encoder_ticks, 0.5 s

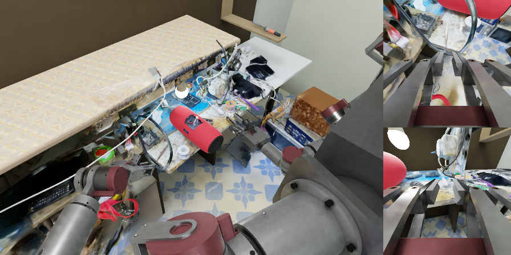R joints 115 -102 -144 -58 -71 80 100, 443 -210 40, 97 -23 -10, -23 -97 0, 28. L joints 43 45 -31 -89 -78 44 21, 483 233 56, 26 -62 -74, -92 -39 0, 17. Camera -15 476 845, 50 -46 -73, -68 -73 0
3358,884,412,1387,1242,2960,3190,28,2534,2559,1699,1030,1161,2543,2290,17

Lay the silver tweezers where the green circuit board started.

done
